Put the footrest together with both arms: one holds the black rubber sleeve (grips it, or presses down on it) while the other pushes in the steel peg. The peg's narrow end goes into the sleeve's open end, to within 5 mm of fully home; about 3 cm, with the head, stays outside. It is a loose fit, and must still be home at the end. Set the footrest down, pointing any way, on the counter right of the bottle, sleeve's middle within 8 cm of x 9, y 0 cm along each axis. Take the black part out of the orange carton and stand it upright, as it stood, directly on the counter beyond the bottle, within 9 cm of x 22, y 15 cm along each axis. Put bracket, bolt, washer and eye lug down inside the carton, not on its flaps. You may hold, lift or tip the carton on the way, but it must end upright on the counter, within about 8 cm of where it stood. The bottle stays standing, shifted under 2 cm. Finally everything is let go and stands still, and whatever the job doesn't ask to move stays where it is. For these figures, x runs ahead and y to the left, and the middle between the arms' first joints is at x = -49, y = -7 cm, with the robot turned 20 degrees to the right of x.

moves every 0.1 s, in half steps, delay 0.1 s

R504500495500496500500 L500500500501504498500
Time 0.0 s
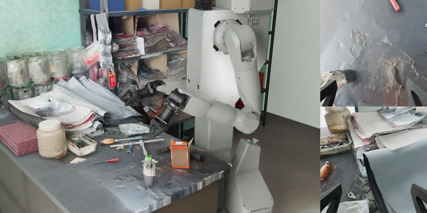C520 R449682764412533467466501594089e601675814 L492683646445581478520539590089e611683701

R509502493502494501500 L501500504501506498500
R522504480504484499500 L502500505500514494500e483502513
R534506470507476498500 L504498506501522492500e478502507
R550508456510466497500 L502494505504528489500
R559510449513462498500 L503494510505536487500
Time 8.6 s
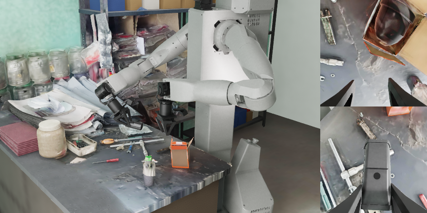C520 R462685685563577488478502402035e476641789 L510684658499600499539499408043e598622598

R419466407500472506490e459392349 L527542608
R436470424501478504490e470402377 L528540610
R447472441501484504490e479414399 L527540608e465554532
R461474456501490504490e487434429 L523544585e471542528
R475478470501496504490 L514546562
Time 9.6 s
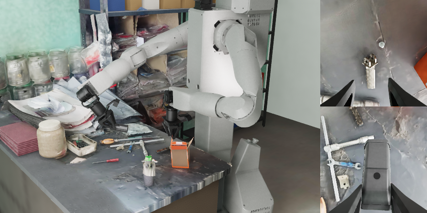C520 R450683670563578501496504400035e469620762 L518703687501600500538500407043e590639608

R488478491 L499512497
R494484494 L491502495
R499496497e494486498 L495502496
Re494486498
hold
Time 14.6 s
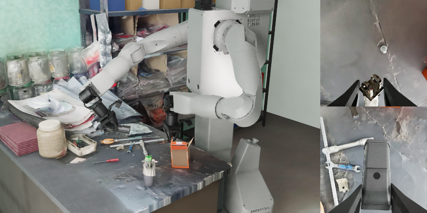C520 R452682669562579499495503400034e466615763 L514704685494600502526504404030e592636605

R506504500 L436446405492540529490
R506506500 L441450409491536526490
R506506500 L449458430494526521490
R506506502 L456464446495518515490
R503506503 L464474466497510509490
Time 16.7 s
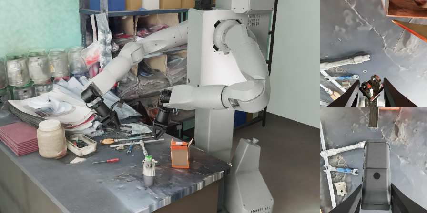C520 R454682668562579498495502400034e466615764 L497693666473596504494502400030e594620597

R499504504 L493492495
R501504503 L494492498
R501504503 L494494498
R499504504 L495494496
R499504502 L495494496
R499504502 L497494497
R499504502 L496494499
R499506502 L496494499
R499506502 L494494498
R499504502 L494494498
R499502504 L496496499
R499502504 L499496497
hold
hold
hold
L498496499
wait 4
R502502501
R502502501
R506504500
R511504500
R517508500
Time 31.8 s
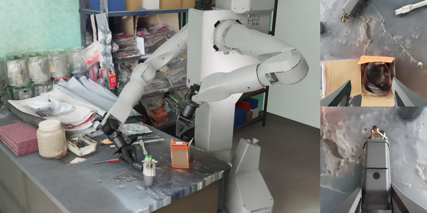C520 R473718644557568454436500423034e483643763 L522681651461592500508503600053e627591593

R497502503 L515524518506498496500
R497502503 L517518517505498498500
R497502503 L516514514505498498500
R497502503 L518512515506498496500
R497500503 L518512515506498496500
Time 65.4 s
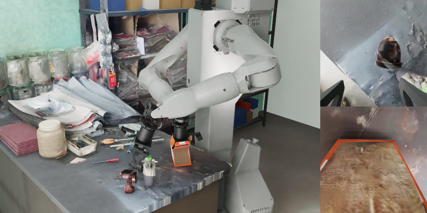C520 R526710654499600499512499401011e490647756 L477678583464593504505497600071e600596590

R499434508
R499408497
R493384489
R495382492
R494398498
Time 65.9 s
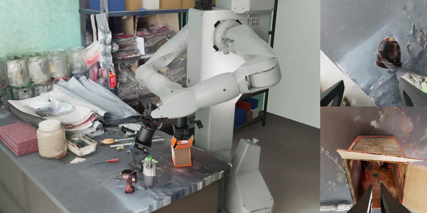C520 R526691656501600501511501401011e484641757 L477678583464593504505497600071e600596590

R492414504e450422486
R475442521e440420506
R456456535e437424526
R425474554
R415496565
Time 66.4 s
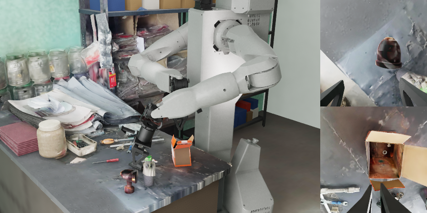C520 R520677662500600500512500401011e474628761 L477678583464593504505497600071e600596590

R409514588499496502500
R403520599500492500500e452468617
R394524604500488500500e454462628
R383526611501484503500e464466636
R375524610497480503508e479478641
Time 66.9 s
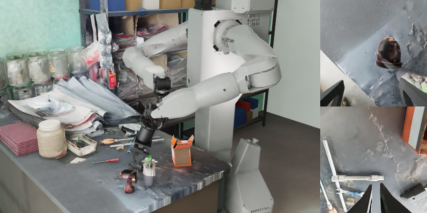C520 R500683683501600501521501402011e466624785 L477678583464593504505497600071e600596590

R380532616499476502508e492488646
R379538624499476502510e502492647
R375540627499476502506e512496649
R379542631500476500507e522498646
R378542632500474500505e529500638
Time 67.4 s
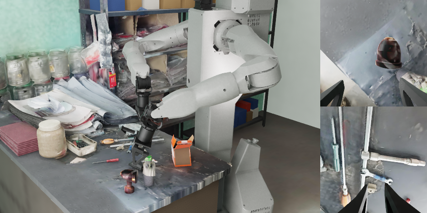C520 R476690706500600501539501408024e465621813 L477678583464593504505497600071e600596590

R378542632500476500507e532498629
R376544632500478500505e533494616
R388542621502480501506e531490596
R402536607502484501500
R429536574500488500505
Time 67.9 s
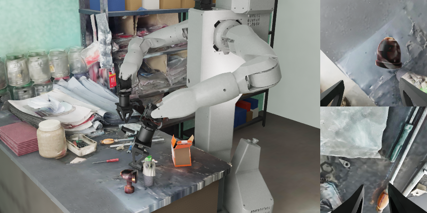C520 R449700735499600501557501418033e471620835 L477678583464593504505497600071e600596590

R450542550500490500500
R472548530500494500500
R486548516
R496538505
R498528499e497502490
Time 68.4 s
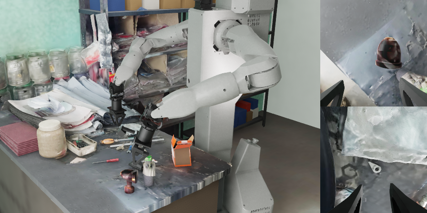C520 R442710743499600501560501420035e474621840 L477678583464593504505497600071e600596590

R502518494e493496491
R498510493
R489494490
R491490490
R495492492
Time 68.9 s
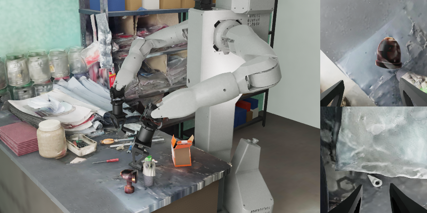C520 R443714743501600502561501420035e474622839 L477678583464593504505497600071e600596590

R496494492
R496494492
R496494492
R496494492
R498496495
R498496495
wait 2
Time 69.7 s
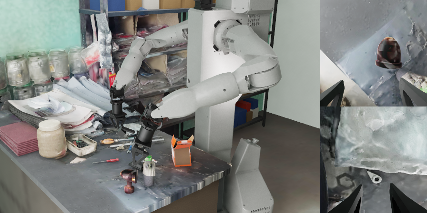C520 R443714742500600501561501421035e474622839 L477678583464593504505497600071e600596590

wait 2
R498506499500494500500
R497512497500490500500
R493528495500486500500
R493538495500484500500
R498538499503488499500
R508538503503494497500
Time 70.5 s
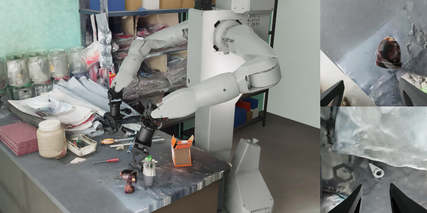C520 R439718740498600500569501427035e473623837 L477678583464593504505497600071e600596590

R508528501
R504518501e496498494
R503510503e494494498
R505508504
R503506503
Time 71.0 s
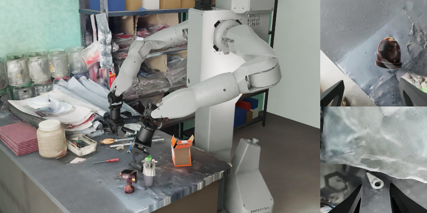C520 R440721740499600500570501428035e473624835 L477678583464593504505497600071e600596590

R503508503
R503508503
R503506503
R503506503
R503508503
R503506503
R503506503
R503506503
R503506503
R502506505
R501500503
R502492501
R506488502
R509486505
R511496506
R504506508
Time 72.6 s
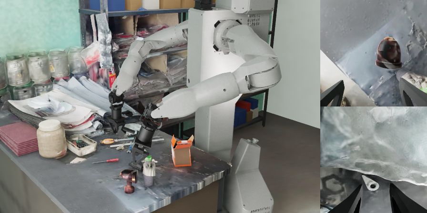C520 R442720740500600500570500428035e473624835 L477678583464593504505497600071e600596590

R502510507
R501510503
R499506502500500500465
R501504503500500500465
R506502500499500497479
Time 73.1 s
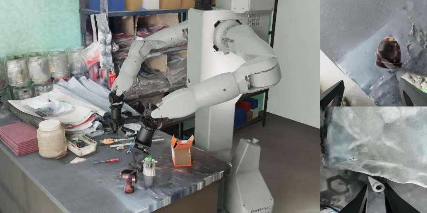C520 R441721741498600501570502428019e473624836 L477678583464593504505497600071e600596590

R507502498499500497485
R507502498499500497485
R506502500499500497485
R506502500
R506500500
R506502500
R506502500
R507502498
R506502500
R506502500
R506502500
R506502500
R506502500
R506502500
R504502501
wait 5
R503494499
R503486499
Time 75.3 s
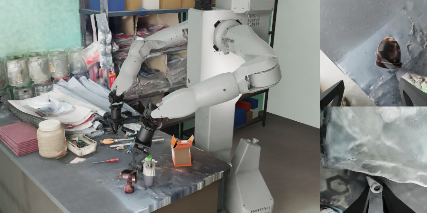C520 R441721741499600500569501428016e473623836 L477678583464593504505497600071e600596590

R501466498
R493446502
R499430491501502504490
R500416477500506506490
R524426451500510506490
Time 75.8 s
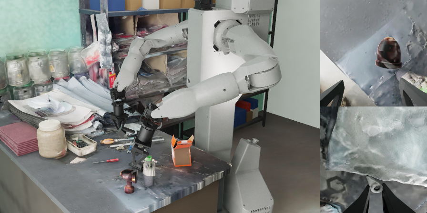C520 R446714741502600501568499427016e472621837 L477678583464593504505497600071e600596590

R545440433500512506490
R569450410499516504490
R585452399499516502490
R591452395499518502490e495544426
R592448391499518504490e501554420
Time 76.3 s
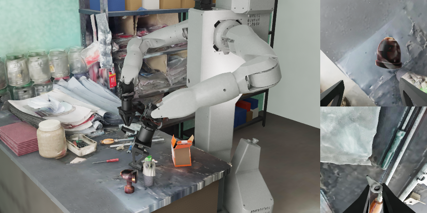C520 R462699721501600501554501416016e469622826 L477678583464593504505497600071e600596590

R601454392499520502490
R612464396501518498490
R605454391499518502490
R596448392499520504490
R598448393499520502490
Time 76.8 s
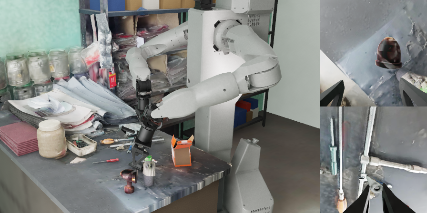C520 R486690697500600501536501407016e469631803 L477678583464593504505497600071e600596590

R599448391497520501490e494486370
R603452392499520502490e496474365
R594450392501520504490
R583448387498516506490e512472360
R592462393499512504490e520470363
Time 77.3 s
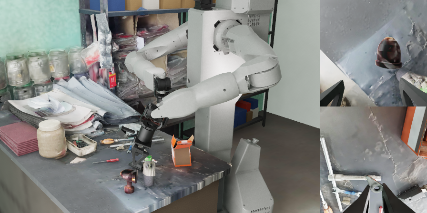C520 R509681674501600500519500402016e471630776 L477678583464593504505497600071e600596590

R584476407e523468377
R573480416e526472392
R551492435
R533504457
R510514478
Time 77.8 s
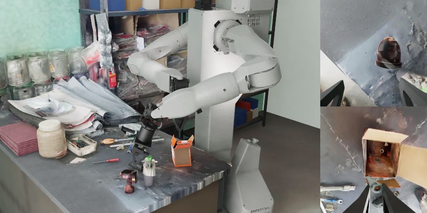C520 R526679657501600499518499402016e475627755 L477678583464593504505497600071e600596590

R497520490e501490485
R495516496e496488492
R492508499
R487494495
R489492496
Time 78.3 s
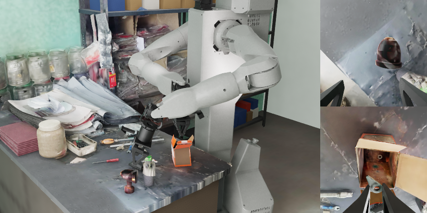C520 R527684657501600501517500402016e477627753 L477678583464593504505497600071e600596590

R491492497
R491492497
R491492497
R492494497
R496498499
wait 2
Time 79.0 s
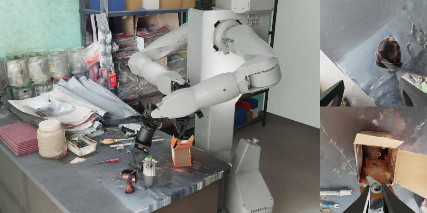C520 R526683656500600500517500401016e476627752 L477678583464593504505497600071e600596590

hold
R499506502
R497514501500498500490
R497532501501496498490
R499548502
R501570503500496500490
R504584506
R505584504e536566517
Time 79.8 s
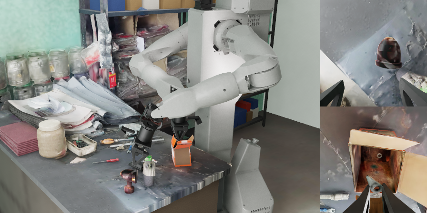C520 R524695656499600500520500402016e479631754 L477678583464593504505497600071e600596590

R506578502e543572517
R510566502
R510558508
R506536502e528540512
R501522498e529542513
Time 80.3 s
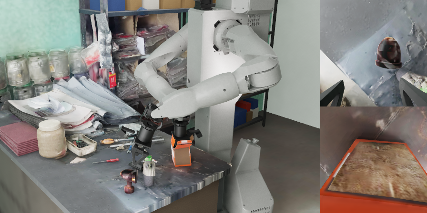C520 R525709656499600500520500402016e485642756 L477678583464593504505497600071e600596590

R504520501
R512526513
R502514507
R502512507e510516508
R501512509e510516508
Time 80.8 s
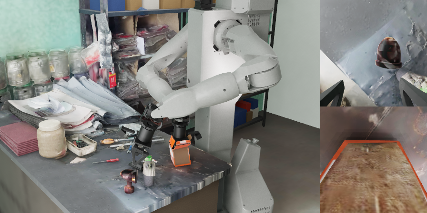C520 R525710655499600499520499402016e488645757 L477678583464593504505497600071e600596590

R505514510
R502512511
R502512511
R502512511
R503512510
R501510509
R501510509
R501510509
R503510510
R501510509
R501510509
R501510509
R501510509
R501510509
R501514509
R501516509
R501516509503500499514
R501516509503500499508e511514506
R503516510503500499506e511514506
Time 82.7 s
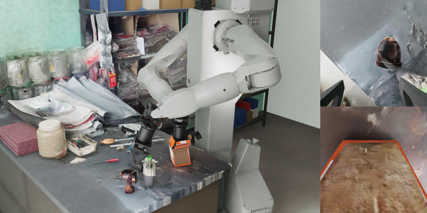C520 R525710654499600498521498402022e489647757 L477678583464593504505497600071e600596590

R503516510
R502516511
R502516511
R502508511505500498494
R502500511505500498494
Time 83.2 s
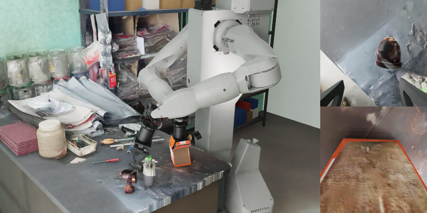C520 R525710654499600498521498402020e490647758 L477678583464593504505497600071e600596590

R502478511
R501456509
R498424499
R497398490
R495380485495500502500
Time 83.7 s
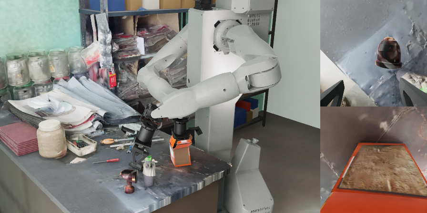C520 R526701658501600503520503402016e487644758 L477678583464593504505497600071e600596590

R498380489
R492400497e452428485
R487416502e446420491
R457442512e442424513
R433460521495500502500
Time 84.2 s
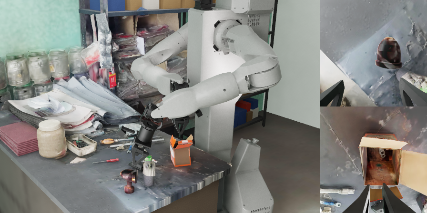C520 R524679659501600502521502402016e478632758 L477678583464593504505497600071e600596590

R406488536
R397506550e451462576
R385518560499504502500e452462587
R369516563499504504500
R360520558495508502509
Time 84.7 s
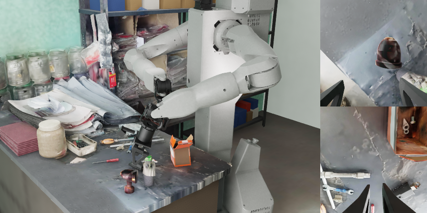C520 R499682671501600502520501402016e468625773 L477678583464593504505497600071e600596590

R366536566497508501509
R369544570499510502511
R371544568500510500506
R380542563500508500509
R385540559500508500506
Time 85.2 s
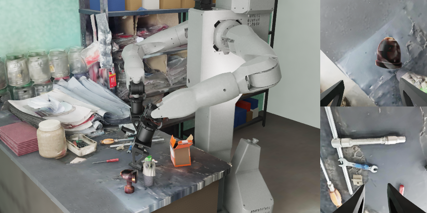C520 R471691686500600501514501401030e464623792 L477678583464593504505497600071e600596590

R409544546499506502506e512524543
R428548534497506501500e517534530
R468556518
R490556509
R496538499
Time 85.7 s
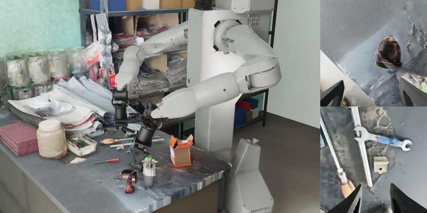C520 R452705697500600502509502400036e467628801 L477678583464593504505497600071e600596590

R499524491e513526492
R500510487e513524492
R504510489
R506506494
R503498492
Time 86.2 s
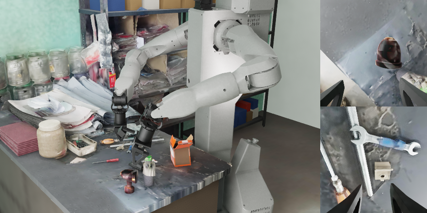C520 R452710697500600501509501400036e469632801 L477678583464593504505497600071e600596590

R500494489
R500492489
R500492489
R500492489
R500492489
R500492489
R500494494
R499496496
hold
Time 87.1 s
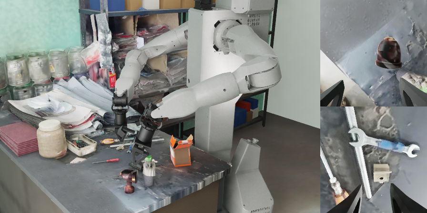C520 R452710696500600501510501400036e469632800 L477678583464593504505497600071e600596590

hold
R501506496500498500500
R501514492500494500500
R502530488500490500500
R504540484500488500500
R506540489500492500500
R506534494e519528490
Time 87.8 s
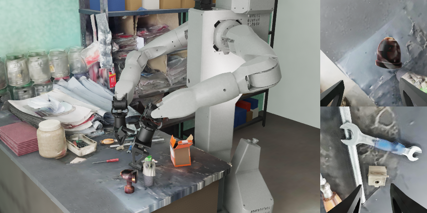C520 R451716693499600501517501401036e470634797 L477678583464593504505497600071e600596590

R505522498e517526495
R504520501
R505514504503500499464
R502504501500500500464
R503500499500500500476
